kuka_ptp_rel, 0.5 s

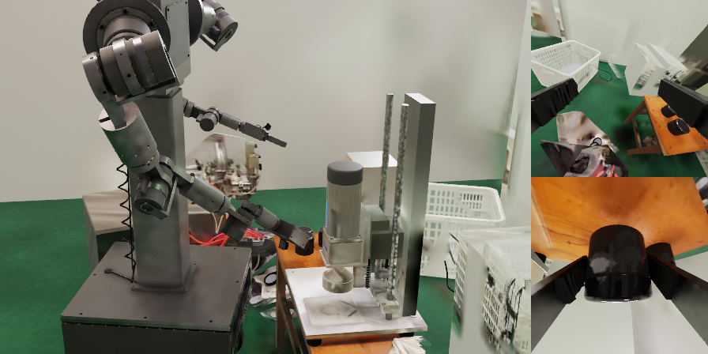R joints 106 -112 -66 -34 35 12 89, 401 56 73, 53 54 -65, -72 69 0, 62. L joints 128 106 -106 -108 19 1 -26, 292 546 267, 92 1 -39, 13 -95 28, 96. Camera 467 -1837 999, -9 93 -34, 99 10 0

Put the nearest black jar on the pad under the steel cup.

R: PTP_REL {A1 -11.88, A2 2.46, A3 0.43, A4 -26.73, A5 -3.57, A6 17.37, A7 8.17}
R: GRIP(48.3)
